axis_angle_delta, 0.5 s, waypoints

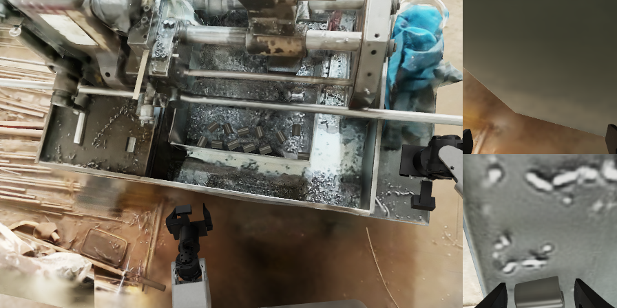R 613 -336 -17, 10 -4 -99, 29 96 -1, 44. L 603 295 -204, 78 11 -61, 1 -99 -16, 89. Base. Camera 496 -52 882, 23 17 -96, -12 -97 -20

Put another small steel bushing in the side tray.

right position: -0.3 0.5 3.9; rotation: 0.11 0.98 0.16 0.7; gripper: 4.4
left rotation: -0.32 0.83 -0.46 0.1; gripper: 8.9
base: 0.0 0.0 0.0
